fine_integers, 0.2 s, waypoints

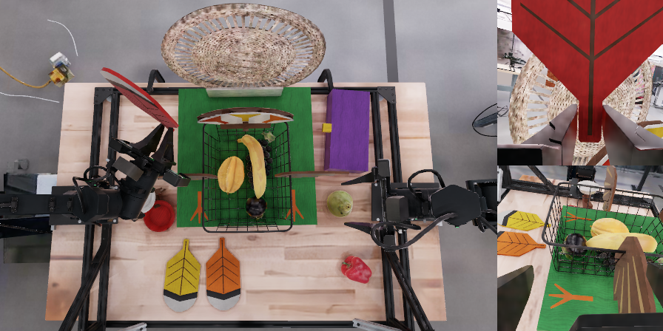R -3 -221 307, 0 88 -48, 99 7 13, 79. L 149 164 345, 87 -46 19, -50 -85 18, 16. Camera -2 -3 920, 13 -1 -99, 0 -100 1
-275,-22079,30675,-14655,-17052,-10127,7881,14871,16393,34533,17102,-2692,19755,1567

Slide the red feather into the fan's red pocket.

-241,-21817,30840,-14625,-17009,-10185,7956,14871,16373,34501,17112,-2708,19758,0
